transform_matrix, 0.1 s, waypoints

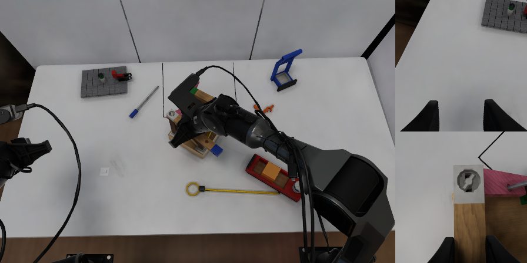R 352 40 163, 34 36 -87, 72 -69 0, 22. L 240 378 312, 66 20 -72, 29 -96 0, 32. Camera 1 4 861, 43 1 -90, -3 -100 -2
right matrix: 0.599 0.724 0.342 0.352 0.630 -0.689 0.358 0.040 0.495 0.001 -0.869 0.163; gripper: 0.022
left matrix: 0.692 0.290 0.661 0.240 0.208 -0.957 0.202 0.378 0.691 -0.002 -0.723 0.312; gripper: 0.032

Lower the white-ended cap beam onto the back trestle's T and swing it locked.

right matrix: 0.519 0.802 0.295 0.357 0.695 -0.597 0.402 0.035 0.498 -0.004 -0.867 0.161; gripper: 0.000
left matrix: 0.689 0.294 0.662 0.240 0.204 -0.956 0.213 0.378 0.695 -0.012 -0.719 0.312; gripper: 0.033
